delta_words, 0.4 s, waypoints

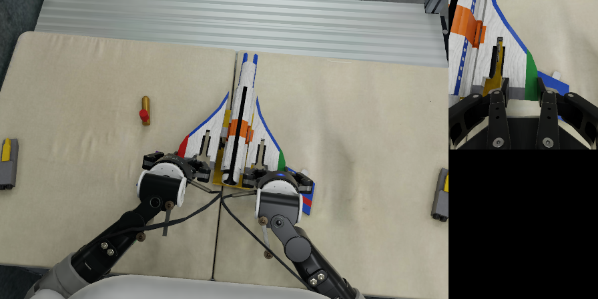R 111 852 315, 9 80 60, 99 -2 -12, 39. L -86 853 346, 11 80 59, -97 -3 22, 39. Camera 962, 0 92 40, 100 0 0

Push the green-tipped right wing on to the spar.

R left 6 near 1 ccw 1 close 39 L right 15 near 3 cw 1 close 39
